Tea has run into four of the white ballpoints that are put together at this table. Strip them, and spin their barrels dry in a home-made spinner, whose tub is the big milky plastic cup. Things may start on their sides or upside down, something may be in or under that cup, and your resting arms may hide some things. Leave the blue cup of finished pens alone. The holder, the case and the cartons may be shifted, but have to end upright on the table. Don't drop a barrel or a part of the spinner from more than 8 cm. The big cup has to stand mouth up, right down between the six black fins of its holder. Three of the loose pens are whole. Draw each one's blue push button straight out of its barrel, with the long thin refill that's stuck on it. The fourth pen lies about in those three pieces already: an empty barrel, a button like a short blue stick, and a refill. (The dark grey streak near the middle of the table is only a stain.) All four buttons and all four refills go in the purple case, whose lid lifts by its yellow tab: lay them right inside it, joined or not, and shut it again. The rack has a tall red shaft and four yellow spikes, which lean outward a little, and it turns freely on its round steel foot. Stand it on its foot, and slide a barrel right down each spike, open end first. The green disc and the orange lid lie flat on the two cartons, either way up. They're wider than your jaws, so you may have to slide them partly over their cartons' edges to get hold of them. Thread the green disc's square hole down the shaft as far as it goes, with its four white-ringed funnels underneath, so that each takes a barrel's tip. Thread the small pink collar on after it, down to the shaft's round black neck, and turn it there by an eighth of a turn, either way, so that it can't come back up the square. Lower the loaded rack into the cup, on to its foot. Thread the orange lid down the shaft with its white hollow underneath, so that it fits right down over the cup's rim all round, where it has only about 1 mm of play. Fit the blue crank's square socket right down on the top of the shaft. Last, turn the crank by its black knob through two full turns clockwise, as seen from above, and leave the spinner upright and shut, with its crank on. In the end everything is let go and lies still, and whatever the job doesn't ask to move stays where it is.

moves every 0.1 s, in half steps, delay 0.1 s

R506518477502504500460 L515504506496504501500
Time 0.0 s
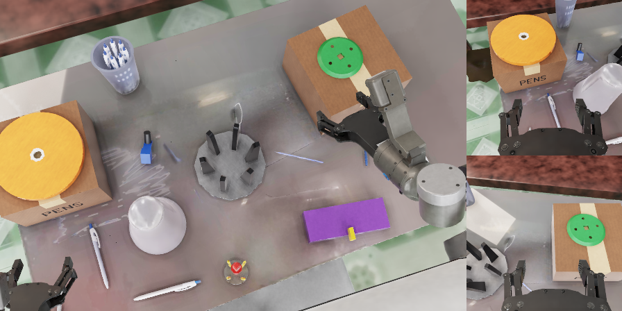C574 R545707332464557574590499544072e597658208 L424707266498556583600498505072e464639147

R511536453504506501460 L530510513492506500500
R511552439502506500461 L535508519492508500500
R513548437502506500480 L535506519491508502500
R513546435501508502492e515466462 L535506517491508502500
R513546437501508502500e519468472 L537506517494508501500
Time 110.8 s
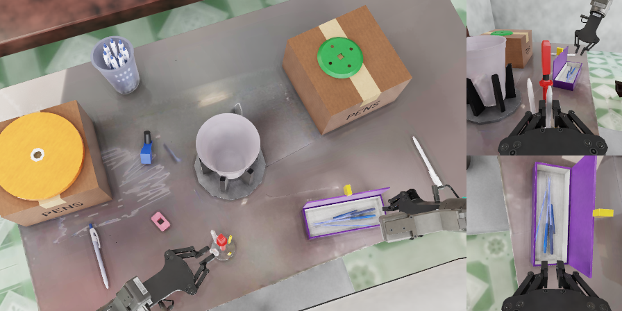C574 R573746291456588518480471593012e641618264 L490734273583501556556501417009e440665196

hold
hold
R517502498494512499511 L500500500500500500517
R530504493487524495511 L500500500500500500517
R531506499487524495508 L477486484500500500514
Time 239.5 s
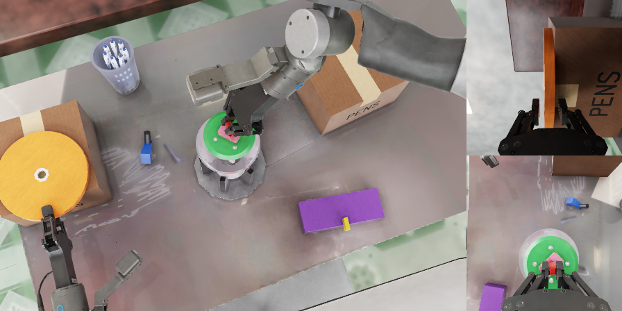C574 R496703319453586483465500594010e600628303 L415729292469500595499600500026e430659191

R501522496e496518493
R499514496
R497512497 Le511504490
R496512499 Le511504490
R499514498 L497500497
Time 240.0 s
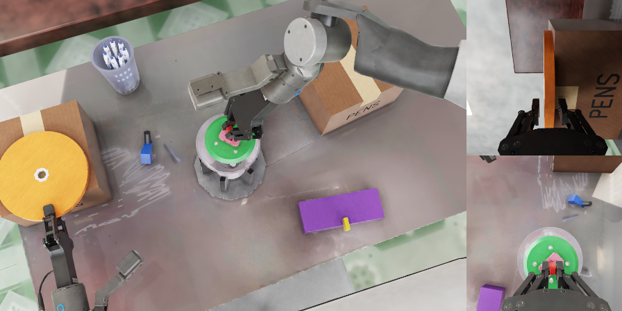C574 R496708319453587483465500594010e599631302 L416729292470500595499600500026e431659190

R499514498
R499510496
R499504496
R499502496
R499502496
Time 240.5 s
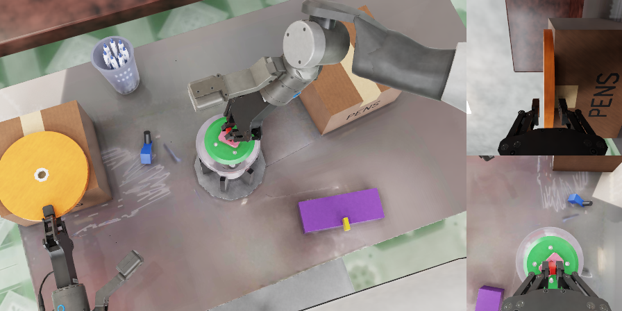C574 R496710319453586483465500594010e598632301 L416729292470500595500600500026e432659190

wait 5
R500512500
R500522500
R500524500
R501520502
R500516502
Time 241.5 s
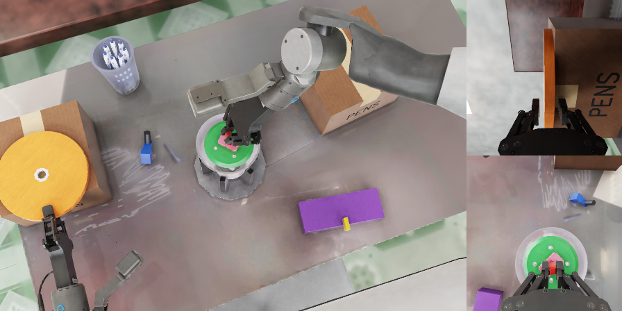C574 R496713318453586483465500594010e598634301 L416729292470500595500600500026e432659189

R501514502
R500514500
R501514502
R502512500
R501506502
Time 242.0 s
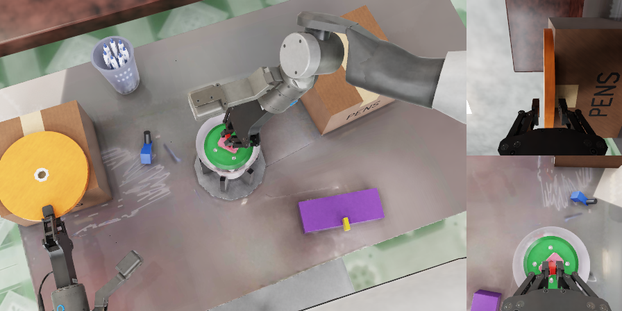C574 R496716318453586482465500594010e597635301 L416729292470500595500600500026e432659189

R502504500
R502504500
R503504503
R503504503
R504504501
R504504501
R504504501
R503504503
R503504503
R504504501
R504504501
R503504503
R503504503500500500514 L500500500500500500474
R504504501500500500514 L500500500500500500474
R504504501500500498512 L500500500500500500484
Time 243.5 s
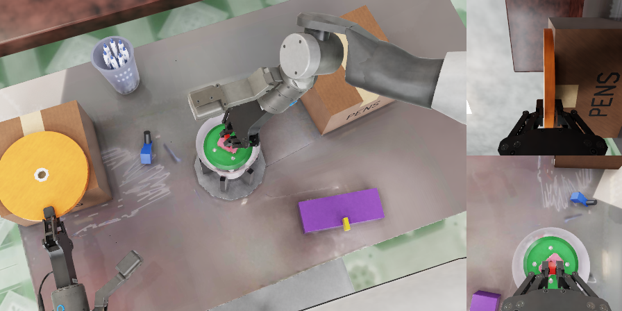C574 R496717318452586482465500594015e597635301 L416729292470500595500600500014e432659189

L500500500500500500489
L500500500500500500489
L500500500500500500489
hold
R500476502 L500500500
R500452500
R503440503499500504500
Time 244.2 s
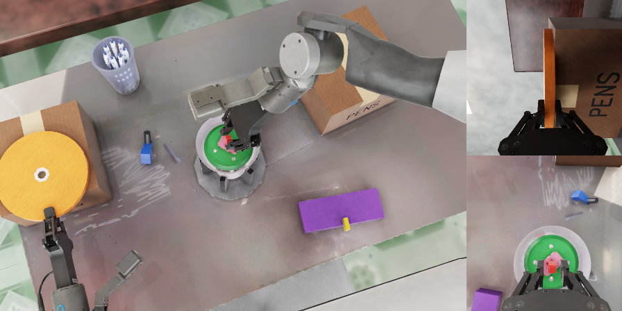C574 R496715318454587482465500594022e597634301 L416729292470500595500600500012e431659189

R511444507 L500500500
R524464512499504506500 L502472492
R530478511500508508500 L504442484
R538490511499508506500 L506426483
R522494503 L507454489
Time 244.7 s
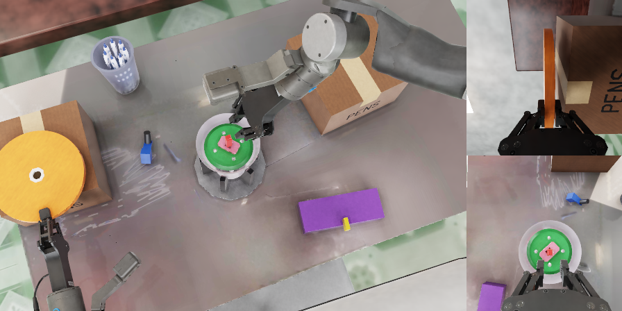C574 R500706320450585483467499594022e604630300 L415724291469500595499600499012e428656185

R529492509499506506500 L530476497502516499490e488482481
R545488509498508510500 L549484499502528499490e484482488
R560490514496510509500 L556484499500534500490
R557488512496510509500 L562486500500538500490
R557488512498510508500 L564486501502540500490
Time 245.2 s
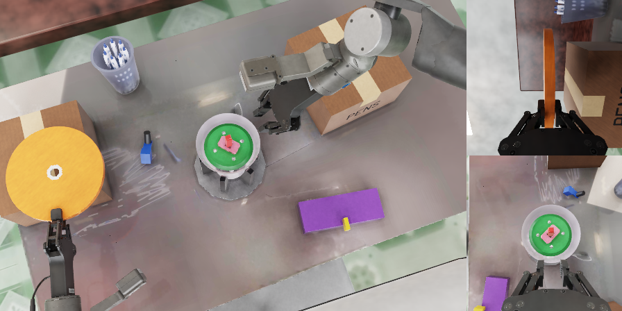C574 R512703322444581484473500596022e615628294 L425716289488500599500600500012e422649181

R558488514498510508500 L562486500502538500490
R557486512498510508500e546490462 L560486500500538500490
R559486512498510508500e544488461 L560486500500538500490
R557486510498510508500 L560484500502538500490
R559486510498510508500 L562484498500538500490
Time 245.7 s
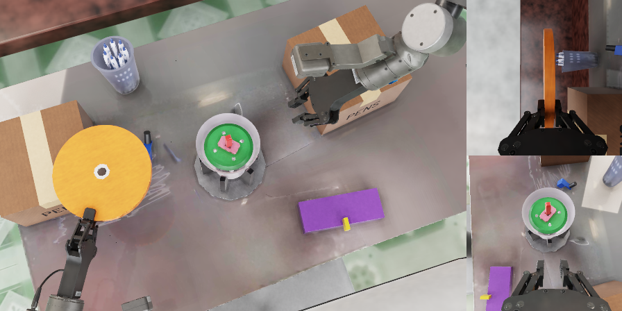C574 R526700325437577488481500598022e626624286 L442713289523499597500600501012e416645184

R557486510500510508500 L560482498500538500490
R559486510501512506500 L560482498500538500490e490494514
R554486507499510504500 L554482498500534500490e493498513
R546488507499508504500 L543484500502526500490
R535490506499506504500 L535486500502522500490
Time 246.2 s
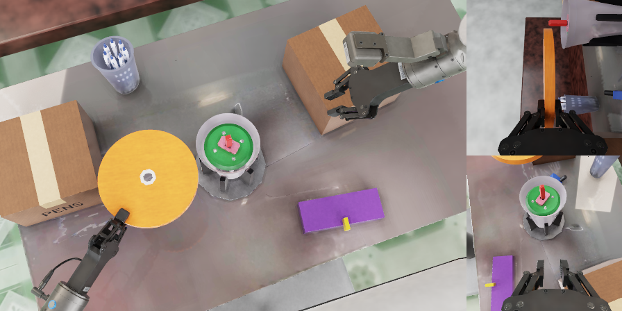C574 R540696327432573493489500599022e634617279 L456710287552500585500600500012e413643188

R522494503 L523492499500514500490
R518494504500504502500 L516492500500512500490
R518492504 L521492499500512500490
R519494505500504502500 L518492500500512500490
R516496504 L517494498500510500490
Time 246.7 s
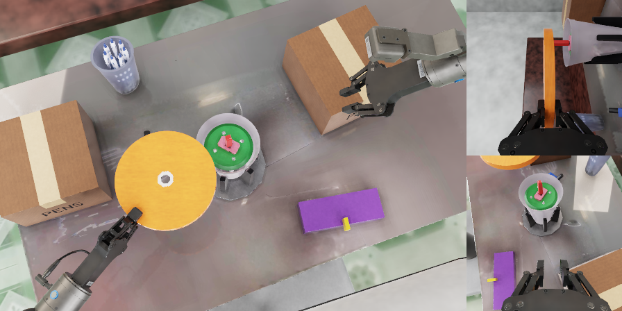C574 R545695328430572495492500600022e637614276 L462708287562500578500600500012e411642190

R514496503 L515496499500508500490
R514496503501502502500 L515496497500508500490
R514496503 L515494499500508498490
R513496505500504502500 L515494499500510498490
R509496504 L510496500500506500490
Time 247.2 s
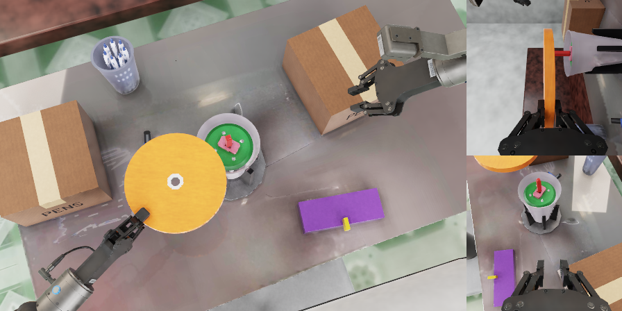C574 R548694328429571496494500600022e638612274 L465707286568500573500600500012e411642191

R505498503 L506498501
hold
hold
hold
L522502522
L541502543
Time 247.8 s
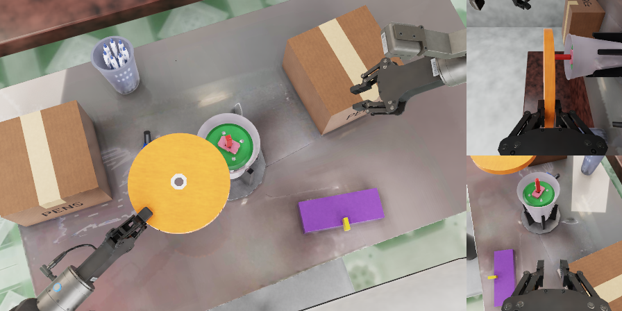C574 R549694329429570496495500600022e638612274 L467707287569501572499600499012e411643192

L547498552
L547498552
L547500552
L544498550
L526498531
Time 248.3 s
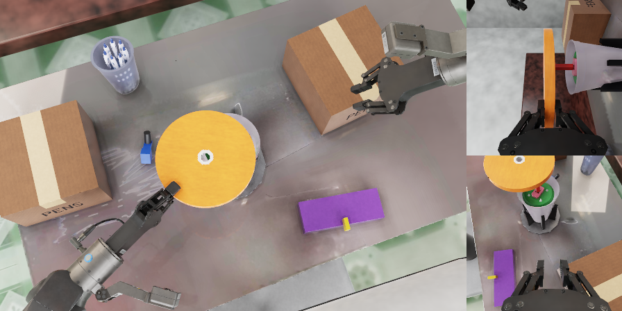C574 R549694329429570497495500600022e638612274 L478708299569501572500600499012e416649198

L521500525
L521502525
L523498526
L518500521
L514500518
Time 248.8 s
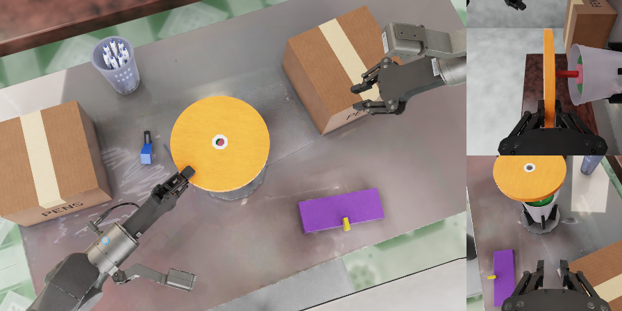C574 R549694329429570497495500600022e638612274 L483708305569501572500600499012e419653201

L511500515
L509500513
L510500511
L510500511
L509500513
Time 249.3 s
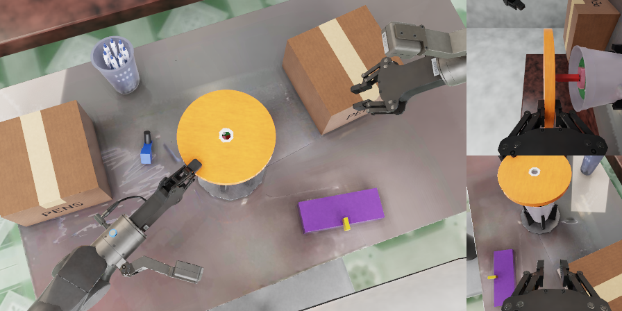C574 R549694329429570497495500600022e638612274 L486708308569500572500600499012e420654203

L508500510
L505498505
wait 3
L498502500
L497506497
L497506495
